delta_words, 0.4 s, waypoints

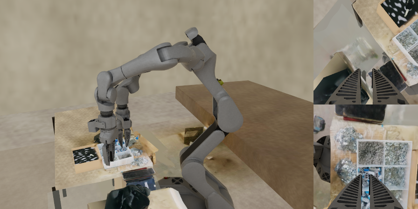R -195 792 1463, 0 100 0, -93 0 -37, 21. L -226 709 1153, 0 100 0, 32 0 95, 32. Base. Camera 855, 0 34 94, 100 0 0

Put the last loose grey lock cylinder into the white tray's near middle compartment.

R left 1 up 34 tipaway 0 open 9 L right 0 tipaway 0 open 1 B500500500
